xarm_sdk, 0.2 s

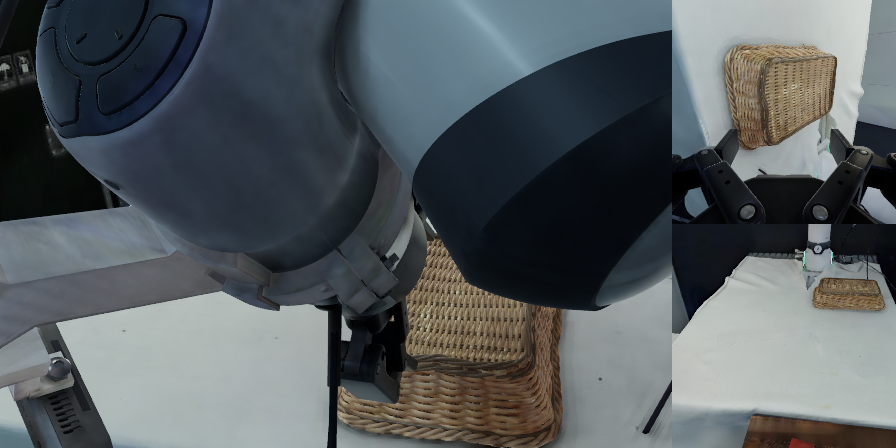R 333 314 145, -6 -74 -67, -6 -66 75, 89. Camera 236 749 388, 30 -88 -37, -95 -28 -10
arm.set_servo_cartesian([333.5, 314.4, 144.9, 131.7, 0.0, -5.0])
arm.set_gripper_position(850)

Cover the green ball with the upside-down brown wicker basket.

finish()
